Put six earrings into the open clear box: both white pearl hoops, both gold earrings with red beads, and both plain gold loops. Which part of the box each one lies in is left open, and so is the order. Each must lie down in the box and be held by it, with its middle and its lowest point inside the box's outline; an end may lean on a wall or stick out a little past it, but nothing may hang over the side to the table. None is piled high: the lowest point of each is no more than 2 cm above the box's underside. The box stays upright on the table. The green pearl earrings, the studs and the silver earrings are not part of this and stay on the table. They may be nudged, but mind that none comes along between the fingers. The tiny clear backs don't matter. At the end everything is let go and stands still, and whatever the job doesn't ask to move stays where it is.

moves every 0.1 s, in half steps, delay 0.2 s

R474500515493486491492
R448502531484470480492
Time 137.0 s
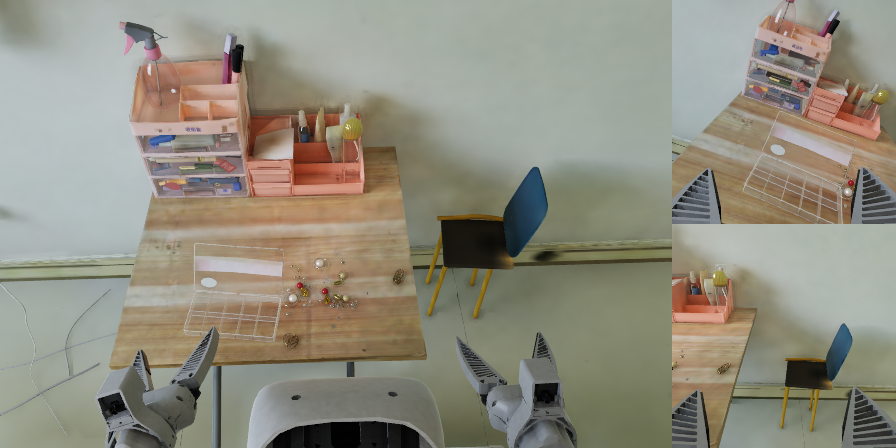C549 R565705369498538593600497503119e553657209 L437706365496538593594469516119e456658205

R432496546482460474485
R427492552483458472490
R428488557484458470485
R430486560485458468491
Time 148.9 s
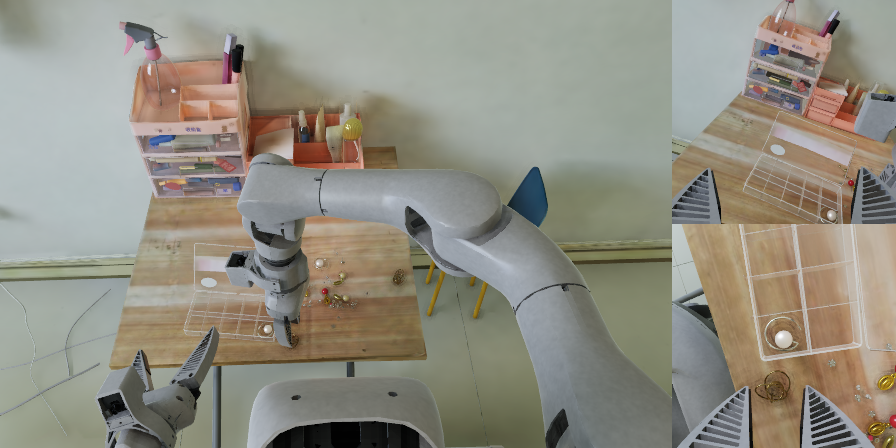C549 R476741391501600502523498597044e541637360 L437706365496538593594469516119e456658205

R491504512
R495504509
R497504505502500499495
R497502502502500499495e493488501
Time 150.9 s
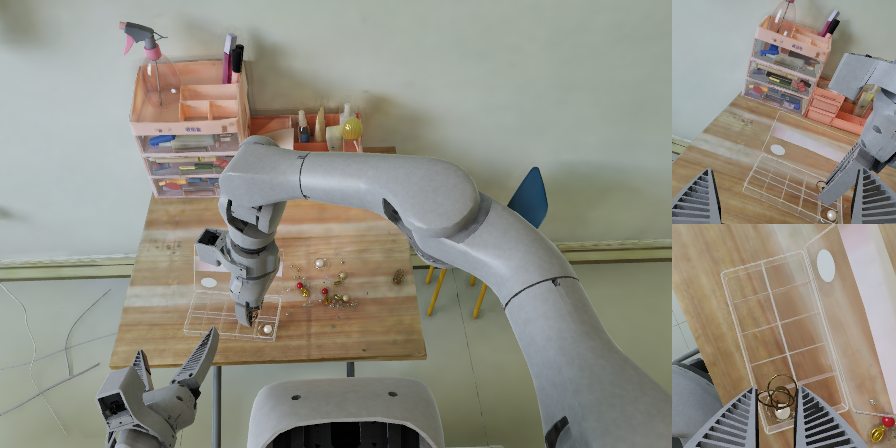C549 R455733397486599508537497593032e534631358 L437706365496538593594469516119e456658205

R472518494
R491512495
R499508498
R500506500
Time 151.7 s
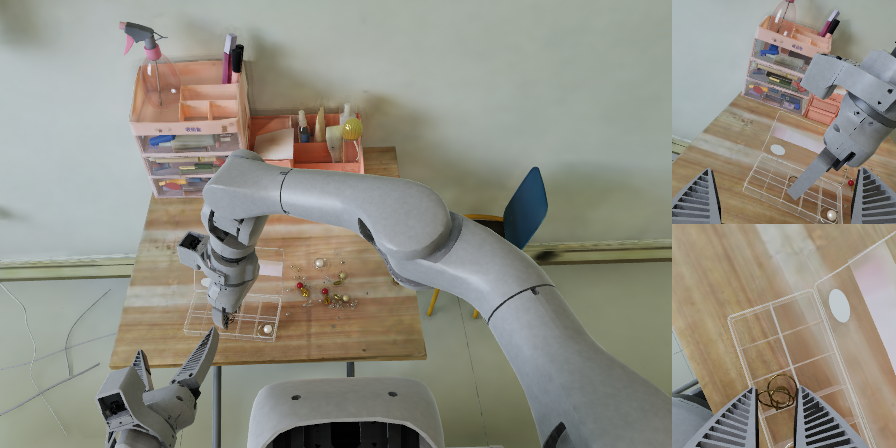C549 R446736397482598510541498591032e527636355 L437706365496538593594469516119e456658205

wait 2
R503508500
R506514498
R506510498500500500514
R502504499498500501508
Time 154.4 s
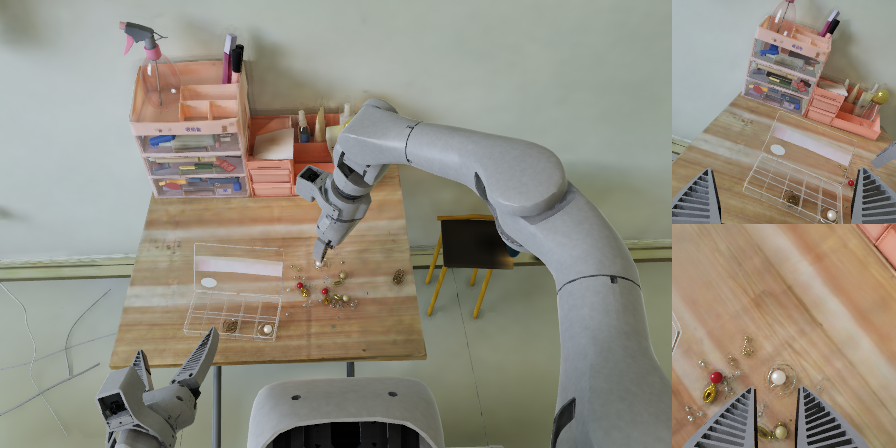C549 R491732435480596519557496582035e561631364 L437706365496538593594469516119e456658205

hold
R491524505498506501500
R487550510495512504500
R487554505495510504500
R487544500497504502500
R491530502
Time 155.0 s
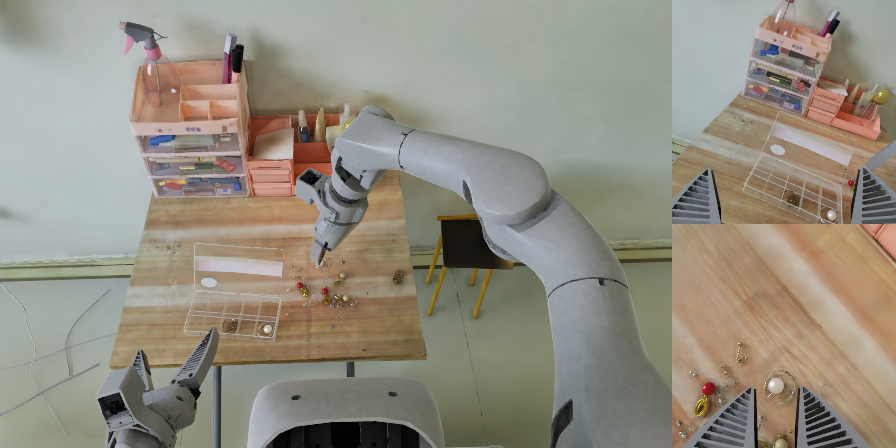C549 R490737436480596519561498579035e557634363 L437706365496538593594469516119e456658205

R493522501
R496514501
R497510500
R499504498500500500495
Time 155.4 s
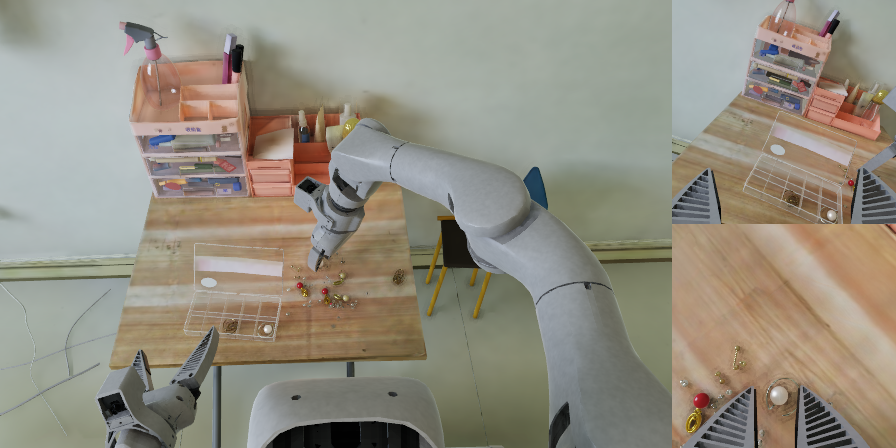C549 R488743437479596518562499579035e554639362 L437706365496538593594469516119e456658205

R499502498500500500495
R500500500500500500492
R500500500500500500492
R500500500500500500492
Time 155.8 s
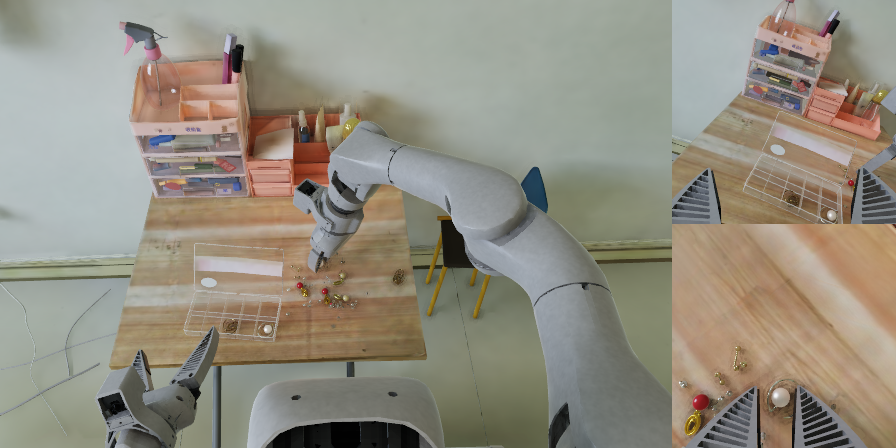C549 R488744437479596518561499579029e553639362 L437706365496538593594469516119e456658205

R500500500500500500492
R500500500500500500492
R500500500500500500493
R500500500500500500495
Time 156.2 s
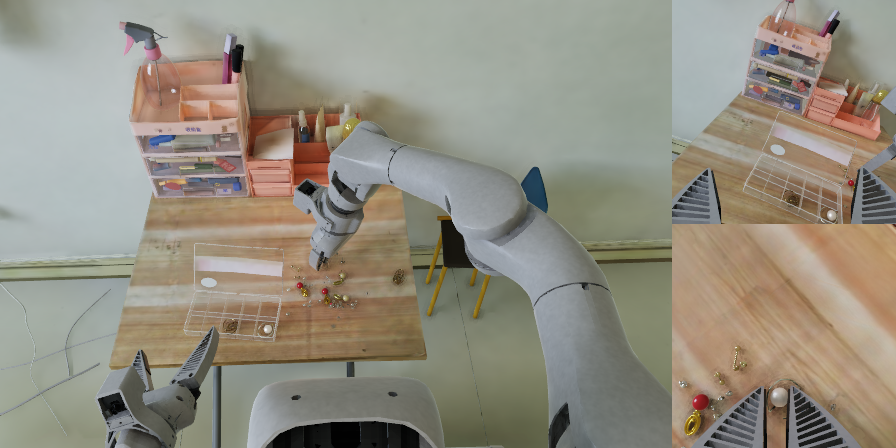C549 R488744437479596518561499579018e553639362 L437706365496538593594469516119e456658205

R500500500500500500495
R501490492500500500506
R502480483
R497462457499490493500
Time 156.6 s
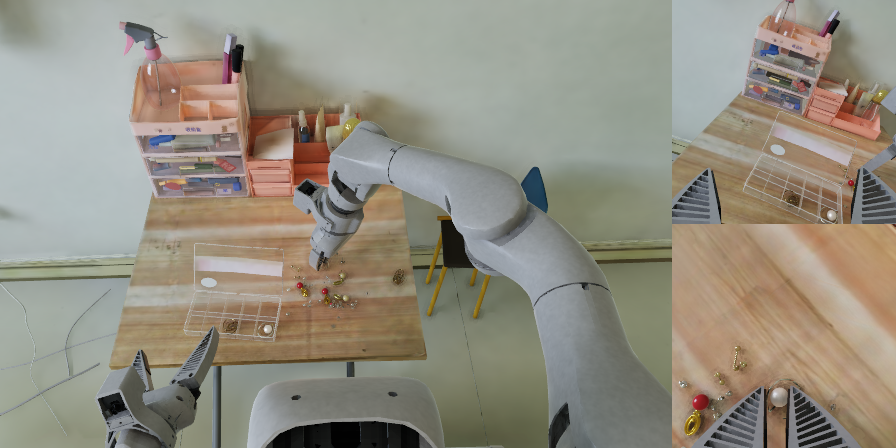C549 R488744436479596518561498579018e553639362 L437706365496538593594469516119e456658205

R490446445500478487500
R468442423501466482500
R458446414501458479500
R440462410500454477500
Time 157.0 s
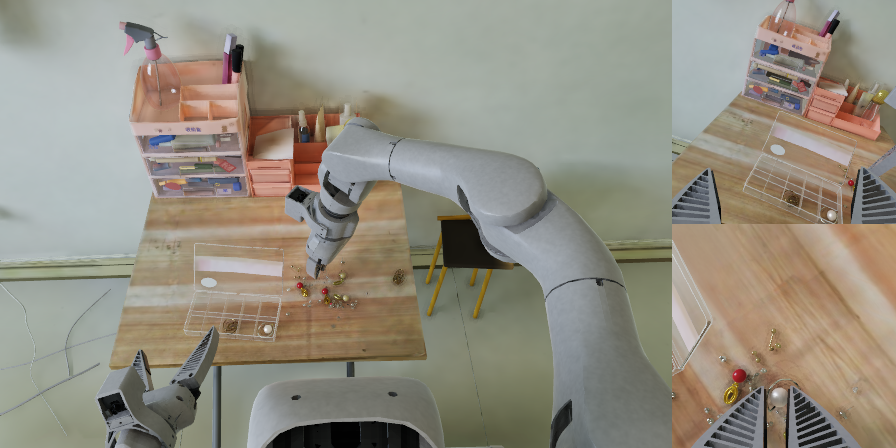C549 R486738426483597515553496585018e555633363 L437706365496538593594469516119e456658205

R428474414498456478500
R419494432497460480500
R417508453498462481500
R428514483499474488500
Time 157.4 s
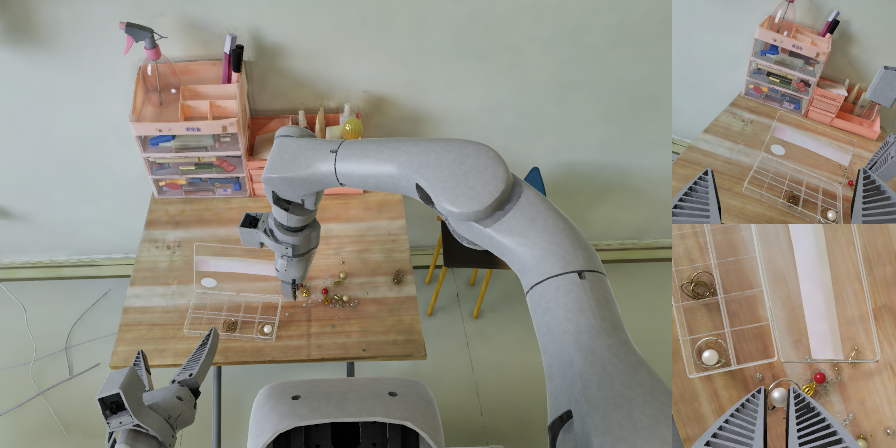C549 R476733410493599511527492596018e545626362 L437706365496538593594469516119e456658205

R443516499498484494500
R468514502499492498500
R484510490
R498502497
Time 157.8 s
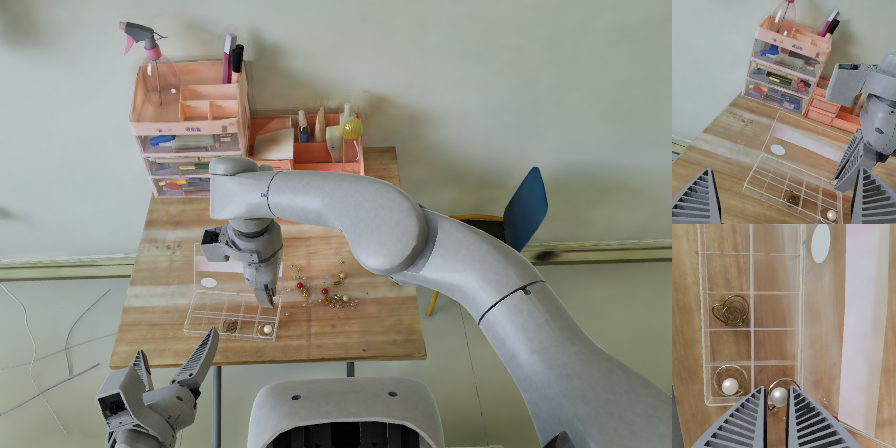C549 R464736406501600509508491599018e525631354 L437706365496538593594469516119e456658205

hold
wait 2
R502506499
R504512499
R502510496500500500514
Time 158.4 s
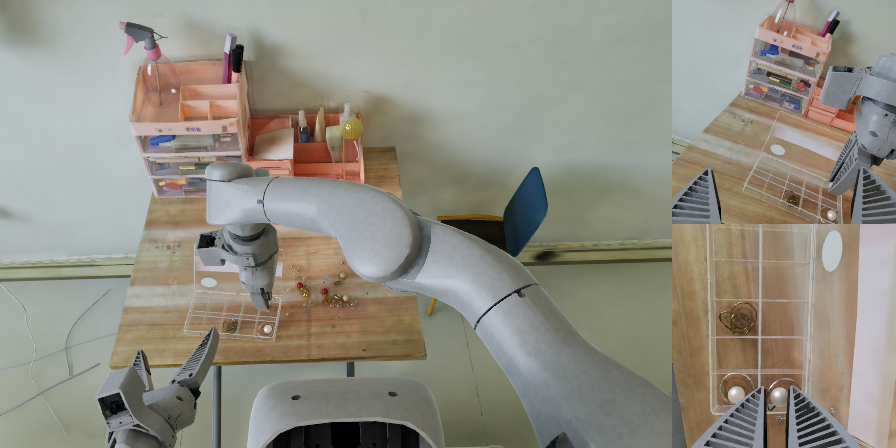C549 R463737405501600508507492599018e523633353 L437706365496538593594469516119e456658205

R498504494498500501509
R498502494
R498500494
R495500494
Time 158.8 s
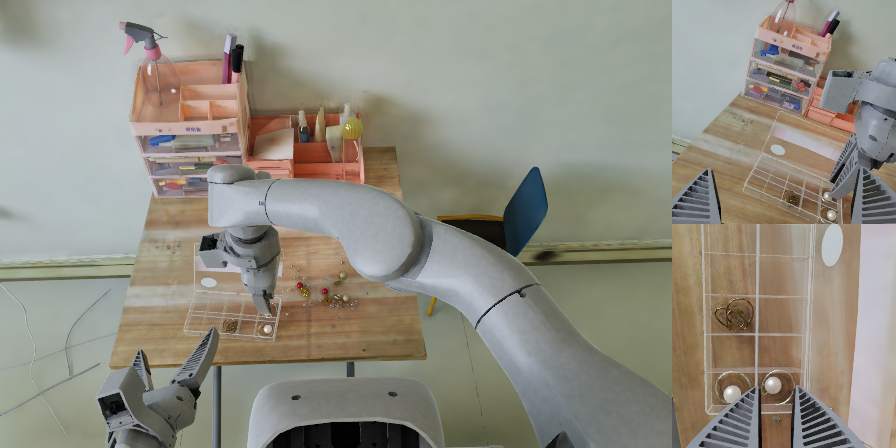C549 R464738406501600509506491599027e524633353 L437706365496538593594469516119e456658205

R496500495
R508486497
R518474494500502500500
R544452517502516506500
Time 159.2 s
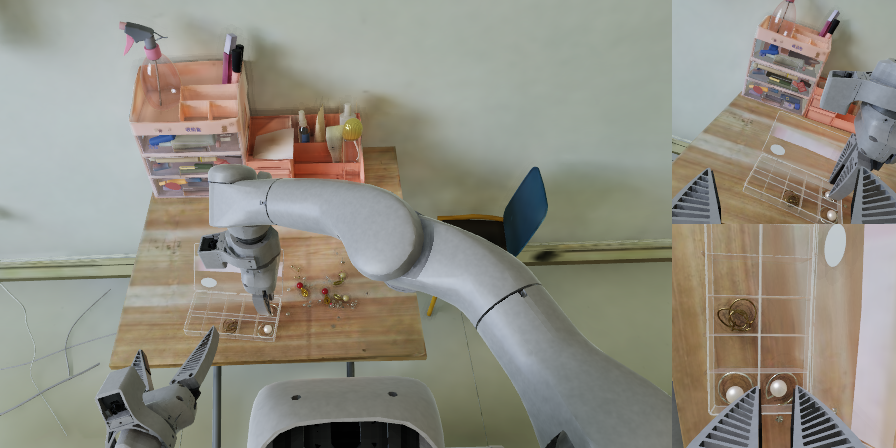C549 R463738404500600508506492599027e525632354 L437706365496538593594469516119e456658205

R559442533501528512500e589464542
R571460569503534513500e581492533
R570492583500536513500
R550514567499530511500
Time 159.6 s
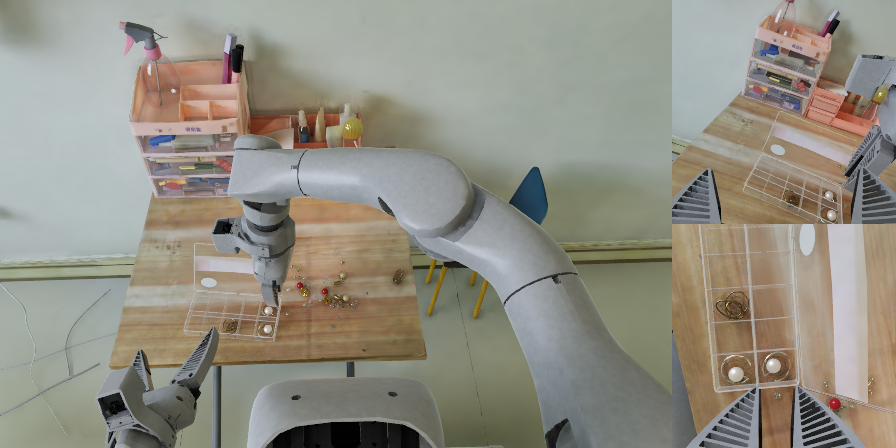C549 R470730408495599509519492598027e536627359 L437706365496538593594469516119e456658205

R529518556499524511500
R512514529498512507500
R505508506
R504504502
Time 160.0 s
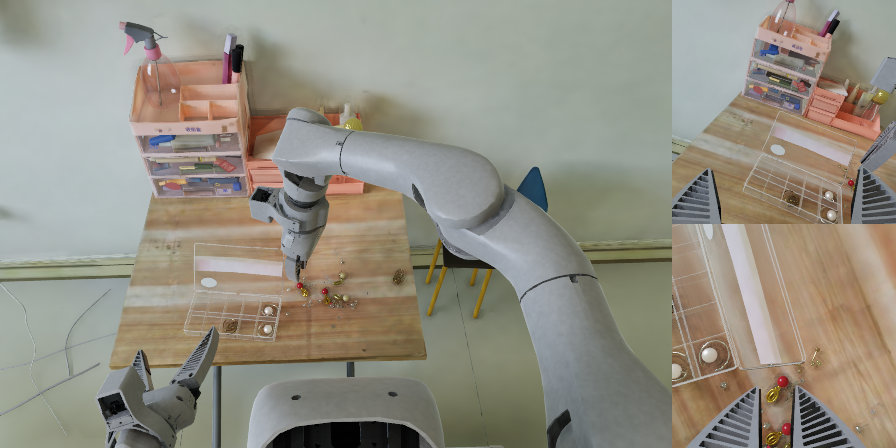C549 R478731421489599510537495593027e543630362 L437706365496538593594469516119e456658205

R504502502
R504502502
R504504499
R503502500
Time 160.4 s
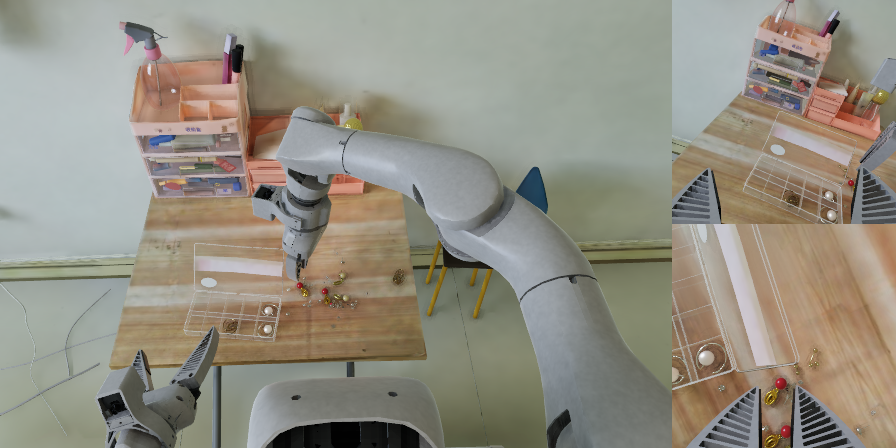C549 R478731421488599509538496592027e543631361 L437706365496538593594469516119e456658205

hold
hold
hold
hold
R497526502
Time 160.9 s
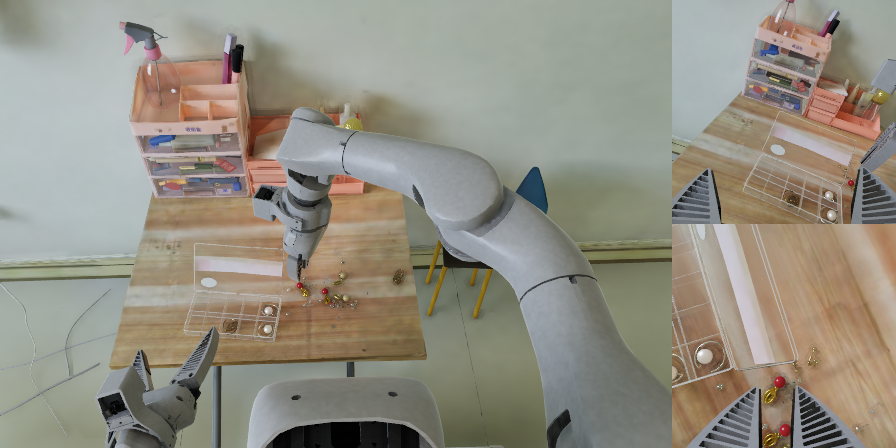C549 R479731421489599509538496592027e543631361 L437706365496538593594469516119e456658205

R494552505
R492556499
R492544496
R495530497
R496522498
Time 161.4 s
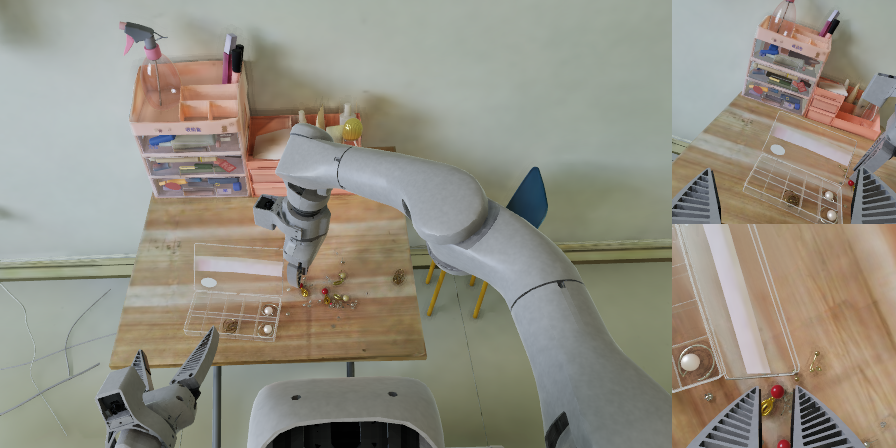C549 R478739422489599510538495592027e540636360 L437706365496538593594469516119e456658205

R497514500
R497510500
R497506500500500500495
R499502498500500500495
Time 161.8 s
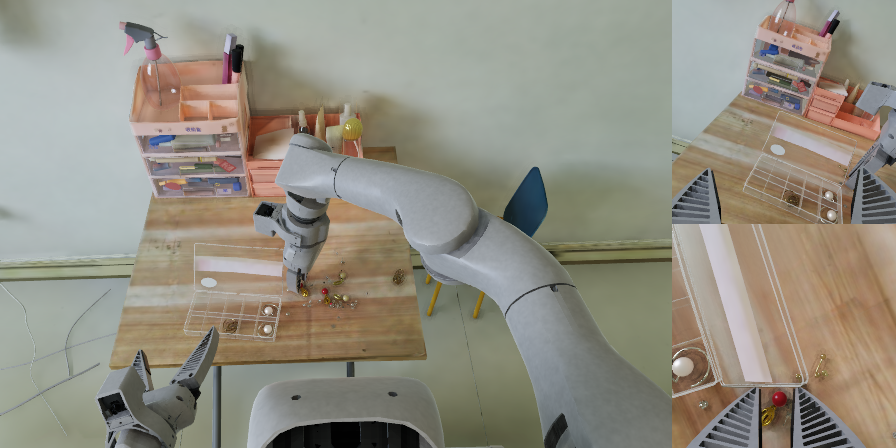C549 R478743422489599509538495592027e539639359 L437706365496538593594469516119e456658205

R500500500500500500492
R500500500500500500492
R500500500500500500492
R500500500500500500495
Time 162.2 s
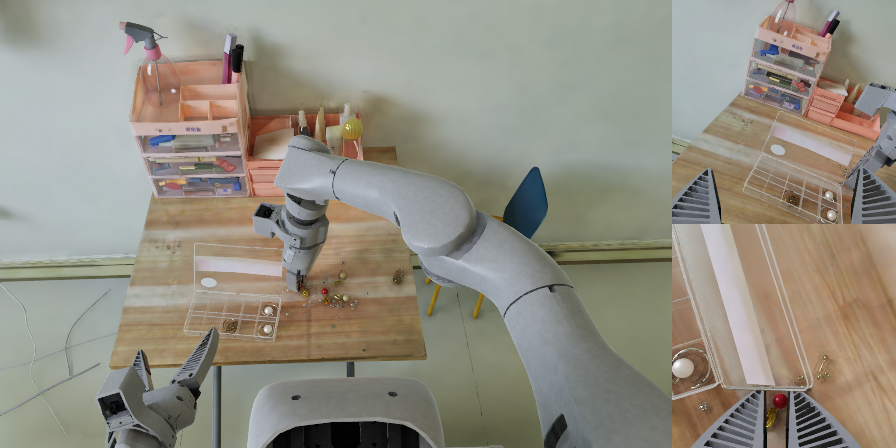C549 R477744422489599509538496593018e538640359 L437706365496538593594469516119e456658205

R500500500500500500495
hold
hold
R502488496500500500506
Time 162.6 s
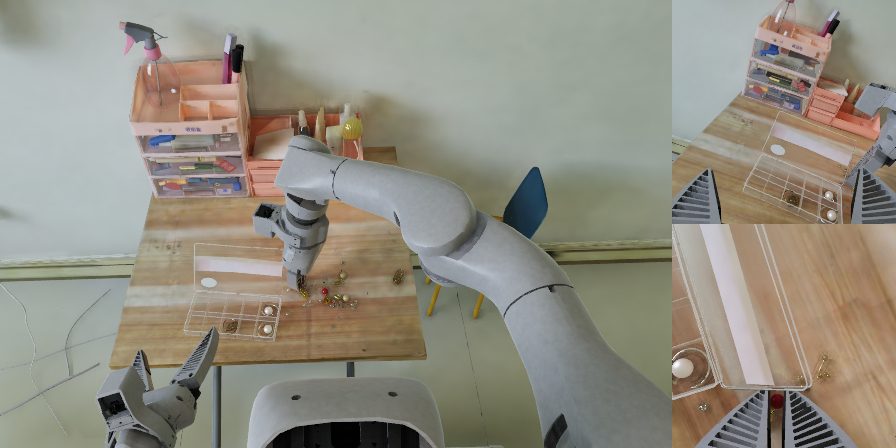C549 R477744422489599509538496593011e538639359 L437706365496538593594469516119e456658205

R504478489
R499452473502504499500
R495434461504506499500
R477432442505506496500
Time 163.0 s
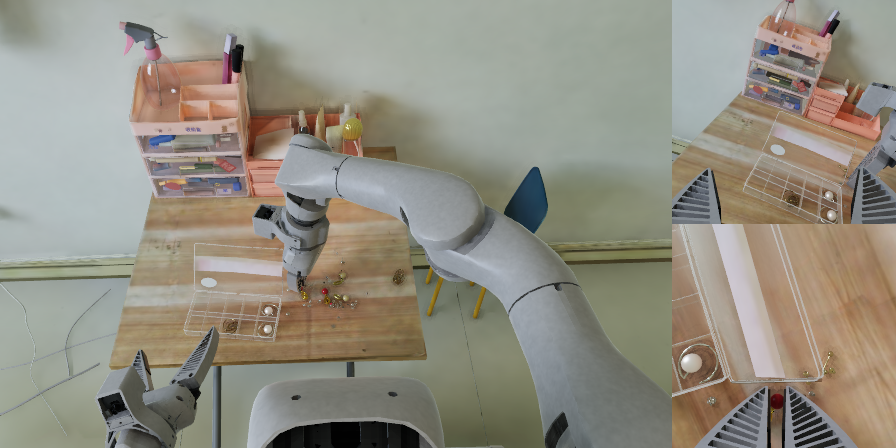C549 R477743421489599509537496593011e540638359 L437706365496538593594469516119e456658205

R463440427506508495500
R438468421506506495500
R425494417506506495500e449504484
R415520437505506496500e430500476
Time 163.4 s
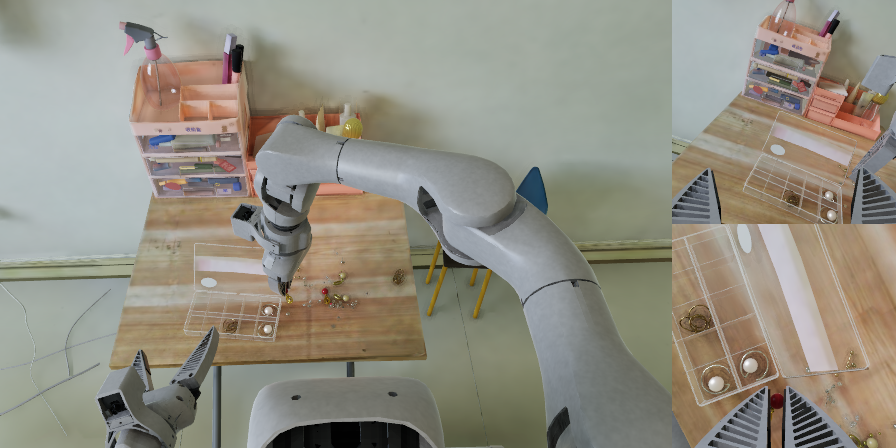C549 R470730408491599514543491590011e542633361 L437706365496538593594469516119e456658205

R416526480509506498500
R434524501506504501500
R457530503
R480518503
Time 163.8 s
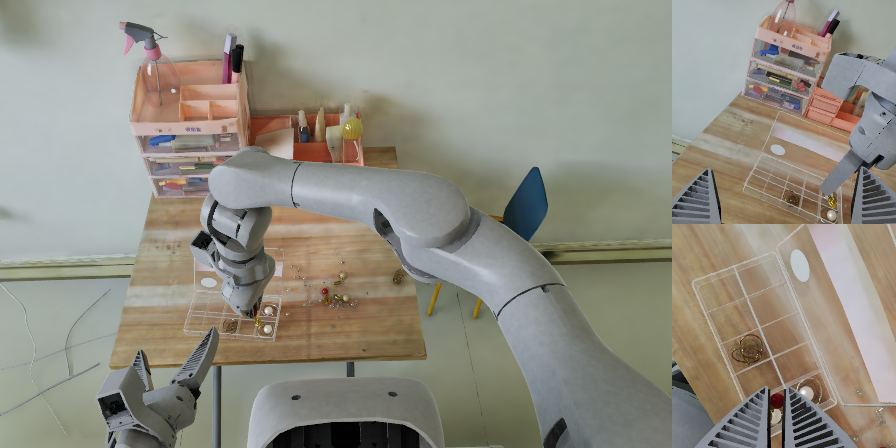C549 R457733399494598518547487587011e531635357 L437706365496538593594469516119e456658205

R488506494
R496500498
hold
hold
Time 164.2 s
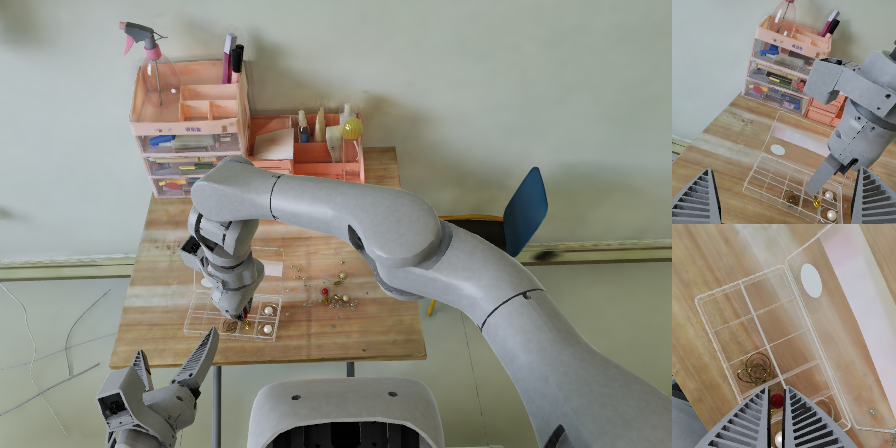C549 R452736400494598518547487587011e524638352 L437706365496538593594469516119e456658205

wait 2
R500508500
R500514500
R499512498500500500514
R498506497500500500509
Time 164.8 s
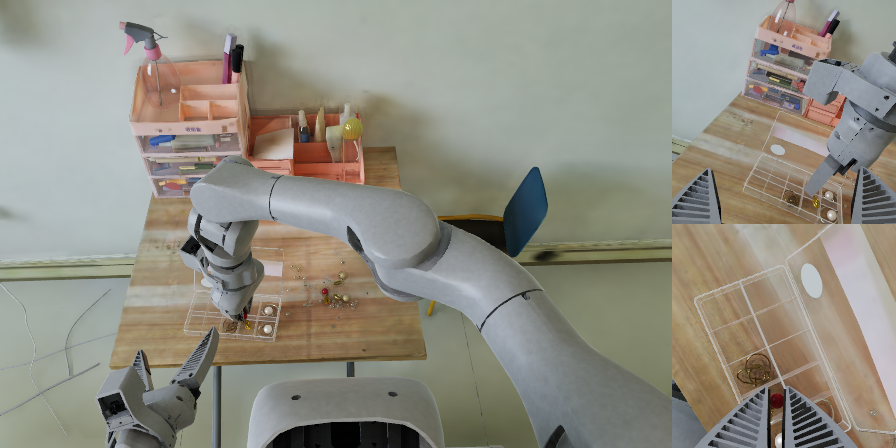C549 R452737400494598518547487587011e523638352 L437706365496538593594469516119e456658205

hold
hold
hold
hold
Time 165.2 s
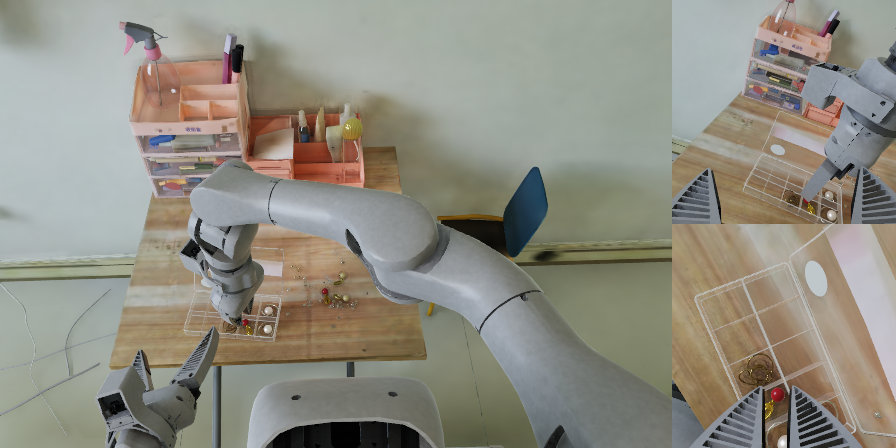C549 R451738399494598518547487587020e523638352 L437706365496538593594469516119e456658205

R507486502502496499500
R515472506500490497500
R520466512501472494500
R526470517504456492500
R527472515504450492500e538430526
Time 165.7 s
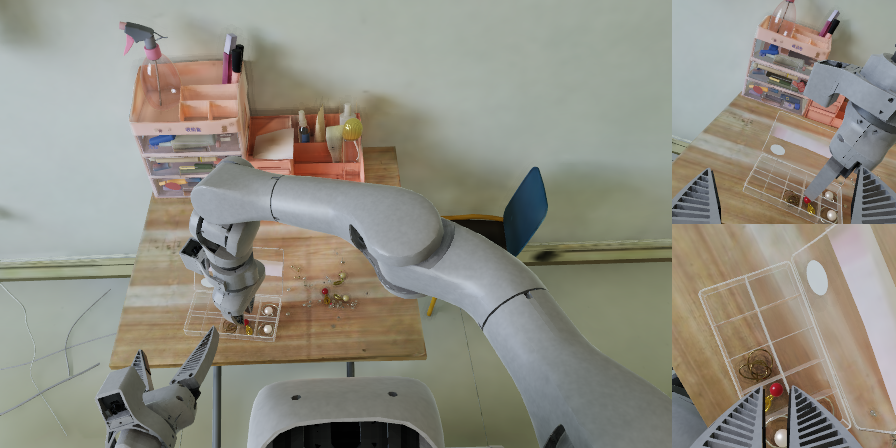C549 R452737399494598518544487589020e524637353 L437706365496538593594469516119e456658205

R526474517502450493500e538430523
R526472523504448492500
R528476519504448492500
R526478517502450493500
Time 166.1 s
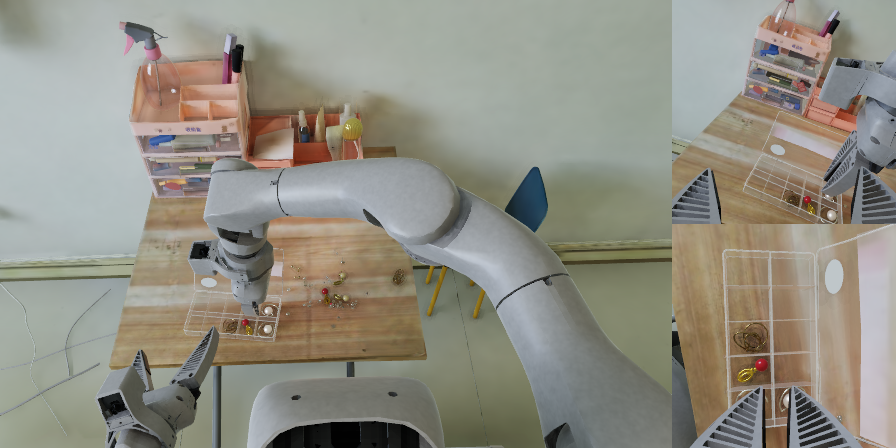C549 R459734401494598517507483598020e532625358 L437706365496538593594469516119e456658205

R528480516502450493500e543466512
R528482516502448493500e544474511
R529488511501450492500
R531490514502450493500
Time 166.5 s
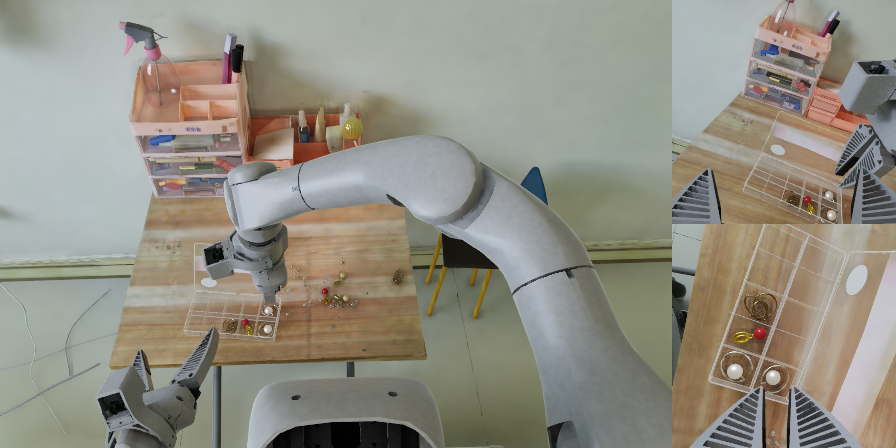C549 R465731404494598517469482593020e539617360 L437706365496538593594469516119e456658205

R528488513502450493500
R530488515502450493500
R530488515502448493500e537488504
R531490514502448493500e537494504
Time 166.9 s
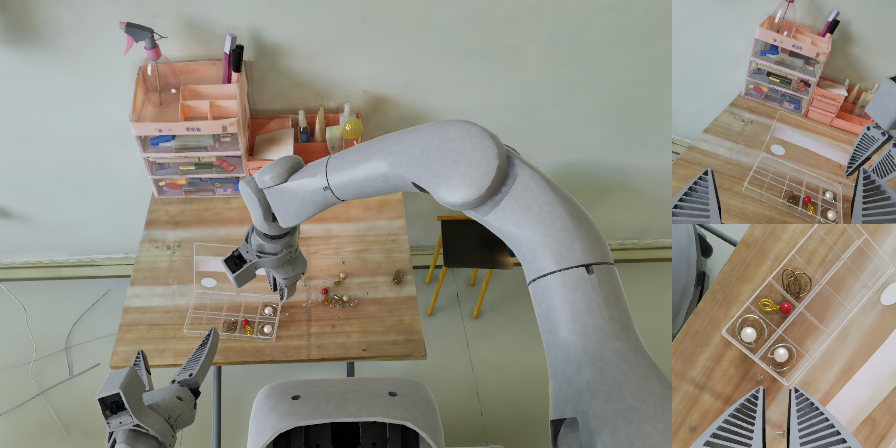C549 R472731406493598516437483576020e547612362 L437706365496538593594469516119e456658205

R533494513501450492500
R533494513501450492500
R531492517502450493500
R534492517502450493500
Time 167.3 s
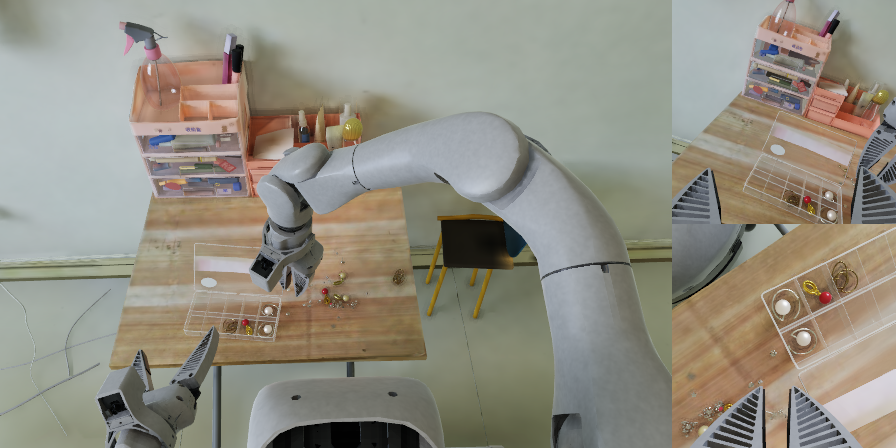C549 R479731409493599515413487547020e553610362 L437706365496538593594469516119e456658205

R529494518502450493500
R529494518502450493500e518514504
R530498515502450493500e515520503
R527504509499450496500
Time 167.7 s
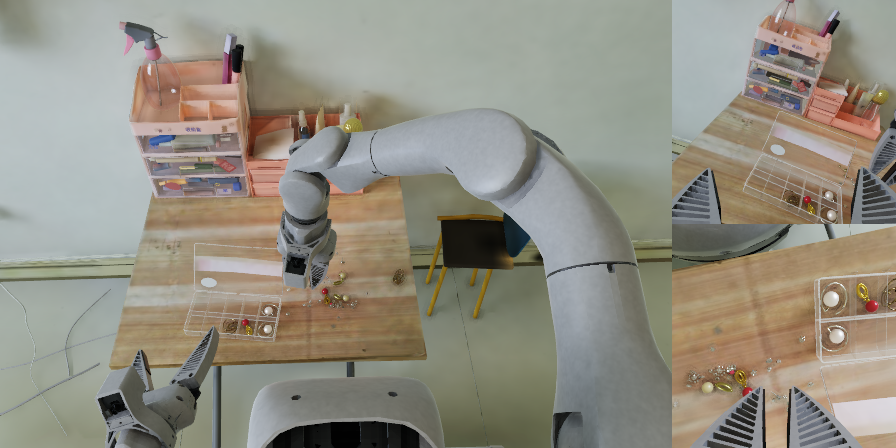C549 R486730412493599515401492512020e556610363 L437706365496538593594469516119e456658205

R525506509499450496500
R527508509499450493500
R529514508501450492500
R516510500499472496500
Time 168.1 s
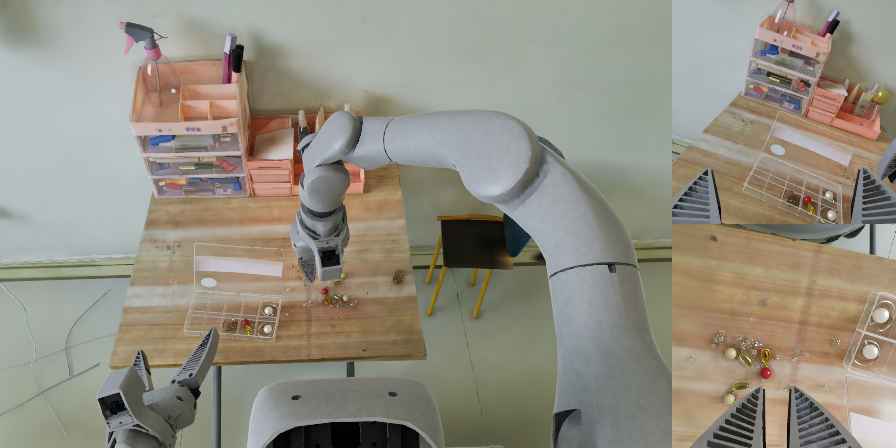C549 R492730415492599514402495480020e557613363 L437706365496538593594469516119e456658205

R505504496497492500500
hold
hold
hold
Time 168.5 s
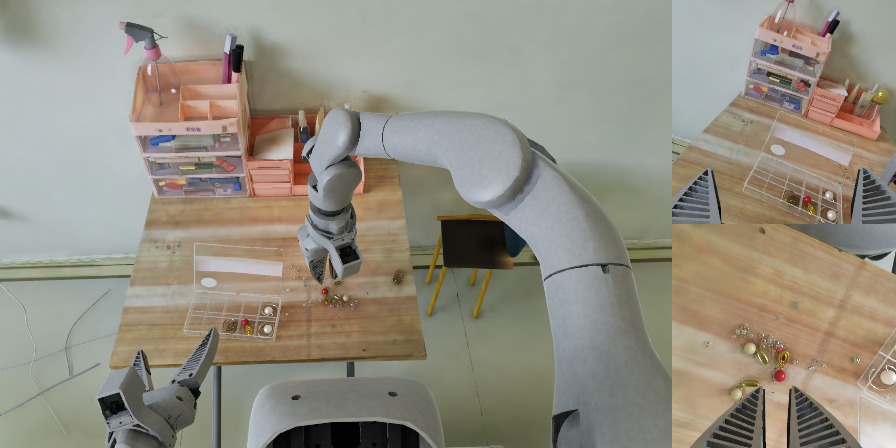C549 R496732417493599512409499459020e556615363 L437706365496538593594469516119e456658205

hold
R496526501500500500508
R492552503500500500508
R492556503500500500505
R494546502
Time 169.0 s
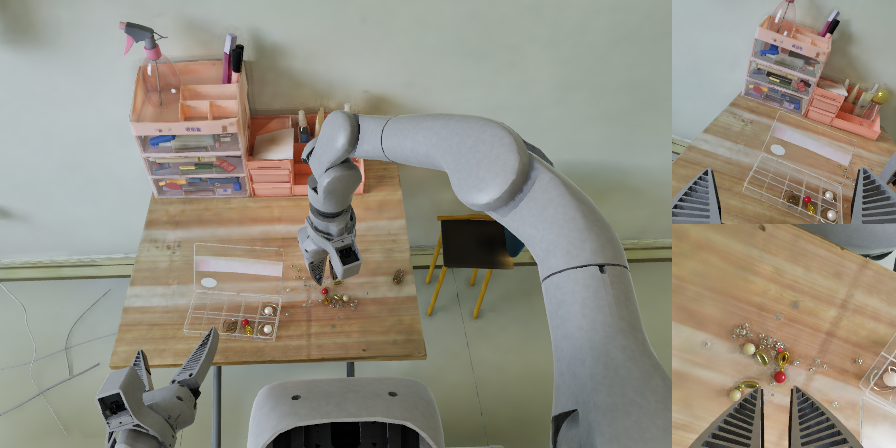C549 R496735417493599512409499459025e555618363 L437706365496538593594469516119e456658205

R497532502
R498522501
R500514503
R500510503
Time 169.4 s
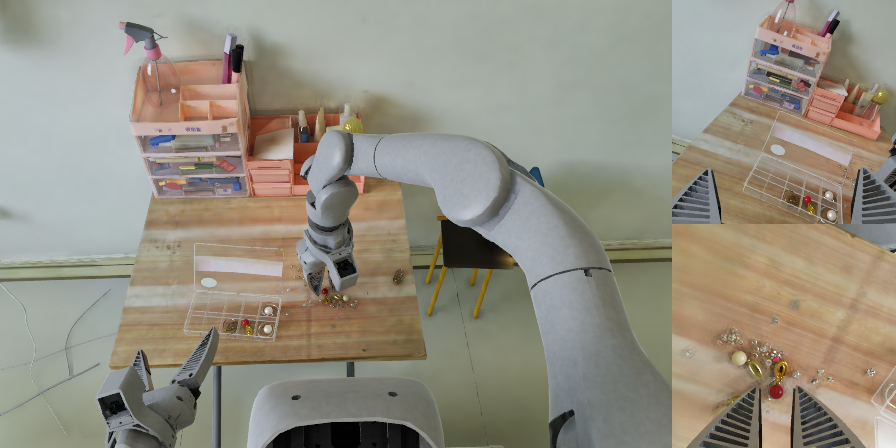C549 R495743417493599512409499458027e553624363 L437706365496538593594469516119e456658205

R501506504503502500495
R501502504503502500495
R504498505500500500492
R502496506500500500492
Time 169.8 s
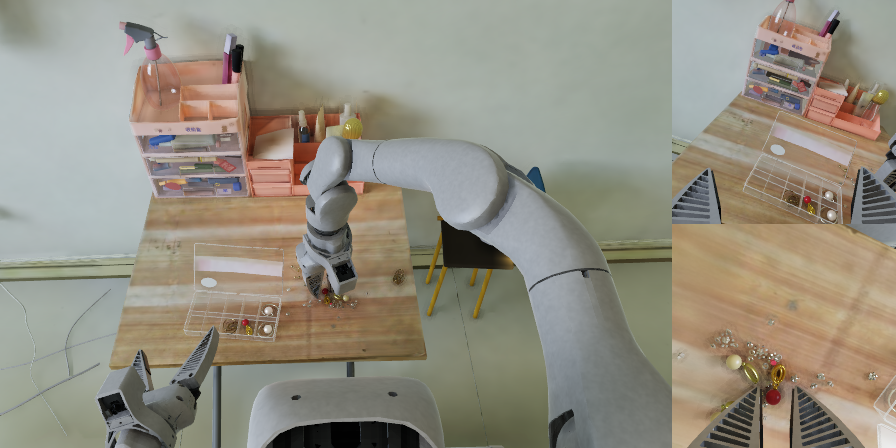C549 R494745417493599512409498459023e553625363 L437706365496538593594469516119e456658205

R502498503500500500492
R500500500500500500494
R501500502500500500495
hold
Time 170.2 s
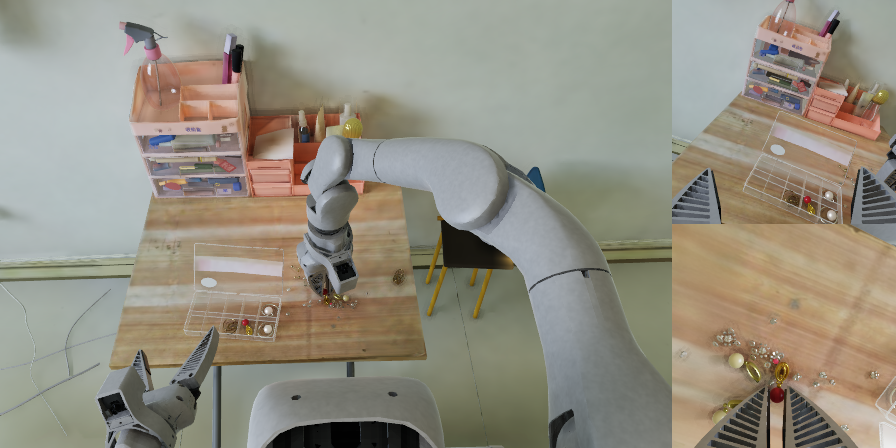C549 R495745418493599512409498459012e553625363 L437706365496538593594469516119e456658205

hold
hold
R498488497500500500506
R495474494
R470454488498516504500
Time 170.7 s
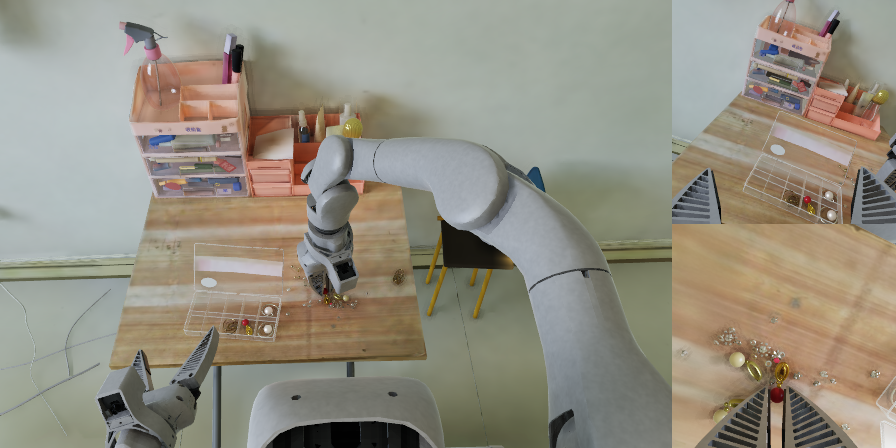C549 R495745418493599512409498459011e553625363 L437706365496538593594469516119e456658205

R442440482498530507500
R416446477497540510500
R397454472496546511500e480504498
R387470469494548512500e466522496
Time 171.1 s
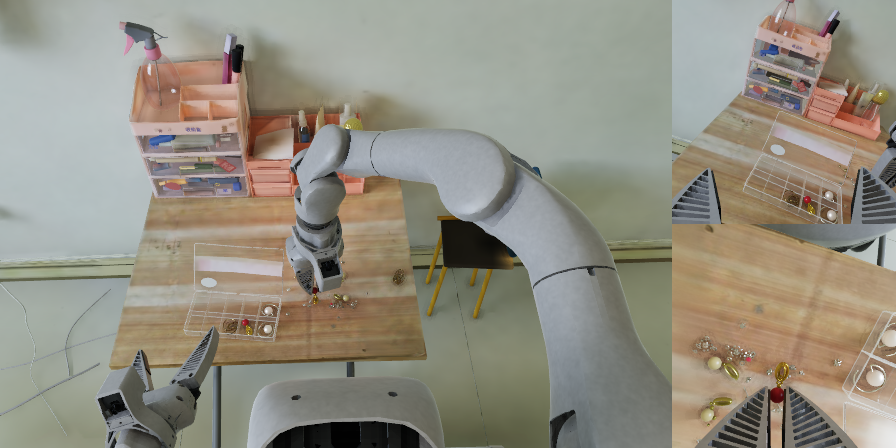C549 R488737413492599511404495473011e552621363 L437706365496538593594469516119e456658205

R390490459491550512500
R385500458490550510500
R381504458490550510500
R391518461492546509500
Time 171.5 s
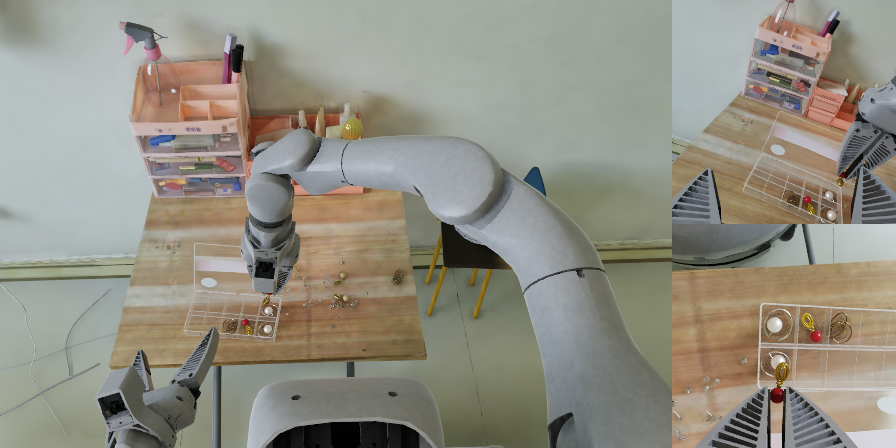C549 R465731407487599510401486508011e545624362 L437706365496538593594469516119e456658205

R401526461492540509500e429572464
R430532469492528506500e446568466
R463542476492518503500
R483524485496508501500
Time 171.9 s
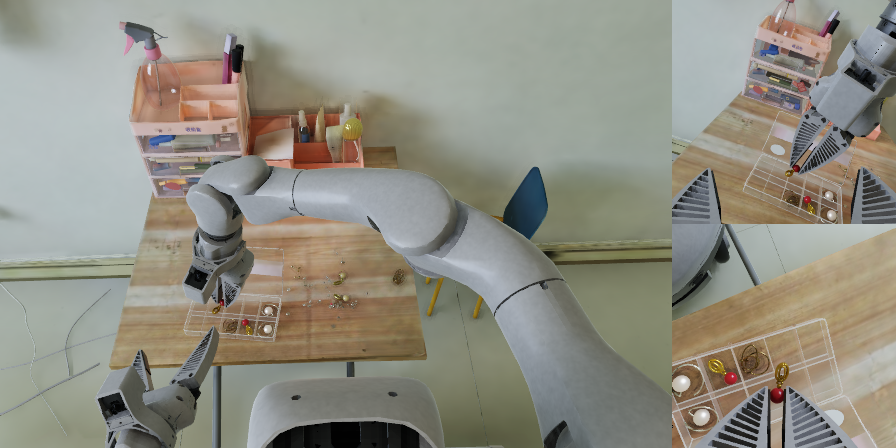C549 R444733402484598510409481537011e532633357 L437706365496538593594469516119e456658205

R493510488
R498504494
R498502494
R499502493
